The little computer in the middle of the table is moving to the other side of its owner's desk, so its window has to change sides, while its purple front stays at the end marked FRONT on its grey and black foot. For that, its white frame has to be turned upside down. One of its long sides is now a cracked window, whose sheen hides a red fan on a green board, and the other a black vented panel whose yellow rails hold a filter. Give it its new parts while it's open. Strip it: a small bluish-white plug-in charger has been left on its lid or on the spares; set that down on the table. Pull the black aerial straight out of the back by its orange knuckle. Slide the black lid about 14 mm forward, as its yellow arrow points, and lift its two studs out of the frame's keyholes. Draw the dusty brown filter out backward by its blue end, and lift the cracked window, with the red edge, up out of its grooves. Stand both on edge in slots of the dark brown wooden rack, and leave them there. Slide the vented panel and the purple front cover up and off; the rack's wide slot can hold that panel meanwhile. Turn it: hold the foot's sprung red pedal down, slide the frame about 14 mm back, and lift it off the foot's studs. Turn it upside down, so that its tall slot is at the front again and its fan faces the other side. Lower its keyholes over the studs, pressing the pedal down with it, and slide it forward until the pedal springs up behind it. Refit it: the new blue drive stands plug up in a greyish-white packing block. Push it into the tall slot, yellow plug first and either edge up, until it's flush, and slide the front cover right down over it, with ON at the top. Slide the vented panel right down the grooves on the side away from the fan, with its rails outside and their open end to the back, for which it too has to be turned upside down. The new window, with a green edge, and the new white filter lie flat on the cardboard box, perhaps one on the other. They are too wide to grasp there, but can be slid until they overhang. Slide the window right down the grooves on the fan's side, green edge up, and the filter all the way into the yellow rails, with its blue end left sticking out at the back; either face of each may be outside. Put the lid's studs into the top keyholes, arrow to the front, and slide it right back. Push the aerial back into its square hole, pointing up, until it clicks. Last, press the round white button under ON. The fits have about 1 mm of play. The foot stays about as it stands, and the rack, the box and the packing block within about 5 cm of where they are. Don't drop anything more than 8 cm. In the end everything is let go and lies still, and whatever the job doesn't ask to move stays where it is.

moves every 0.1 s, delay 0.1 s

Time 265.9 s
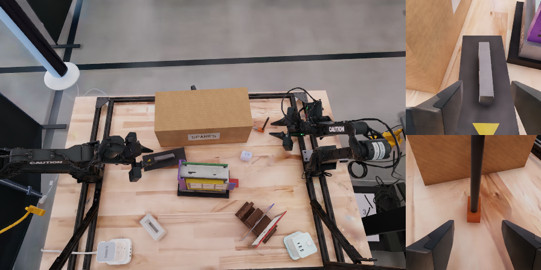C566 R571753371417552523526499596043 L448739336581557518522499402043

R487507502499503502500 L512506502
R489506501 L509506501
R490506502 L508507501
R489507502500501501500 L510507501
R488507503 L510507502
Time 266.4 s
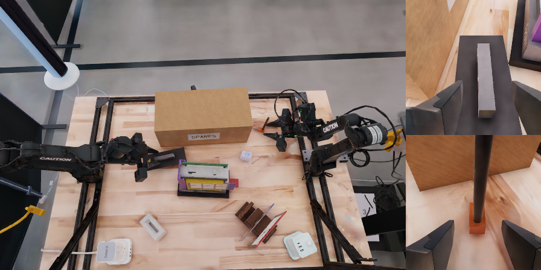C566 R566756372417550525529500596043 L452743336580558517521499402043

R489506504 L509507502
R494504502 L509507502
R498501501 L510507502
R500500500500500500460 L506504502
R500500500500500500460 L502501500
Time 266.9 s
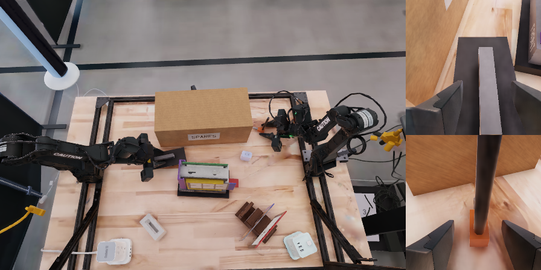C566 R562758373417550526530500596037 L457746337580558517521499402043

R500500500500500500470
R500500500500500500485
R500500500500500500485
R500500500500500500485
L499501500500500500460
L499501501500499500460
